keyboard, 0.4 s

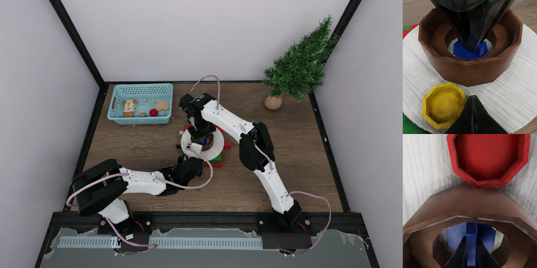R -15 864 501, 0 100 -1, 87 0 49, 7. L -40 869 428, 29 50 82, 94 0 -34, 0. Camera 952, -2 85 52, 100 2 0

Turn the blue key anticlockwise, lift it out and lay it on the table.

R> d1 k1 q32 x7
